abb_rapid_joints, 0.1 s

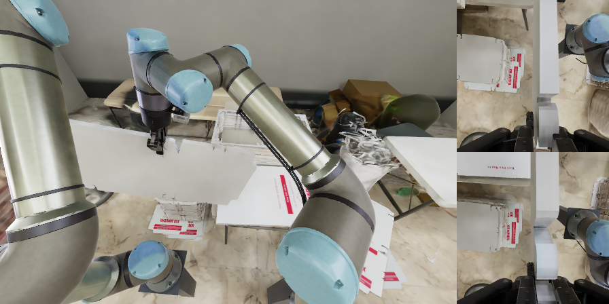R joints 142 -72 45 -72 -83 -41, 250 277 510, -2 18 -98, -100 -7 1, 16. L joints 113 -103 61 -49 -90 -71, 230 551 586, 0 0 -100, -100 -7 0, 16. Camera -124 37 912, 69 4 -72, 7 -100 2
T_ROB_R: MoveAbsJ [141.8,-72.3,45.3,-71.5,-82.9,-40.8], vmax, fine, tool0;
T_ROB_R: g_MoveTo 15.6;
T_ROB_L: MoveAbsJ [112.5,-102.6,61.1,-49.4,-89.9,-70.6], vmax, fine, tool0;
T_ROB_L: g_MoveTo 15.7;

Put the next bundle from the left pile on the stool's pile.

T_ROB_R: MoveAbsJ [142.3,-71.1,43.0,-69.7,-84.0,-40.5], vmax, fine, tool0;
T_ROB_R: g_MoveTo 0.0;
T_ROB_L: g_MoveTo 55.8;
